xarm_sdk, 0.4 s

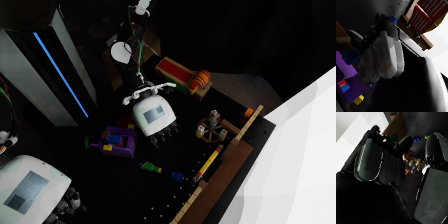R 429 -281 216, -1 42 -91, -100 -2 0, 22, tips 38 96 69, 40 49 74, 24 75 5, 40 72 -8, 55 71 -20. L 422 -29 34, -13 -33 -94, 95 -31 -2, 21, tips 18 -96 80, 18 -48 81, 14 -73 18, 31 -74 7, 48 -74 -3. Camera 628 -214 665, -28 38 -88, 80 59 0
right.set_servo_cartesian([429.4, -280.5, 215.5, -179.8, 24.8, -88.6])
right.set_gripper_position(193)
right.move_thumb(38.3, 95.6, 69.4)
right.move_index(39.5, 48.6, 73.7)
right.move_middle(24.1, 74.7, 5.4)
right.move_ring(39.9, 72.1, -7.8)
right.move_little(55.2, 70.5, -19.6)
left.set_servo_cartesian([422.1, -29.2, 33.8, -178.9, 20.6, 72.0])
left.set_gripper_position(189)
left.move_thumb(18.1, -95.6, 80.0)
left.move_index(17.7, -47.5, 81.3)
left.move_middle(14.3, -73.2, 17.8)
left.move_ring(30.9, -73.5, 7.4)
left.move_little(47.8, -73.6, -2.8)

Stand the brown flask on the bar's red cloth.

right.set_servo_cartesian([429.4, -280.3, 215.7, -179.7, 24.9, -88.7])
right.set_gripper_position(252)
right.move_thumb(38.3, 95.4, 69.4)
right.move_index(39.5, 49.3, 73.5)
left.set_servo_cartesian([428.0, -25.6, 49.4, -180.4, 20.8, 72.3])
left.set_gripper_position(0)
left.move_thumb(18.0, -96.2, 80.1)
left.move_index(17.6, -47.0, 81.5)
left.move_middle(14.2, -73.2, 17.7)
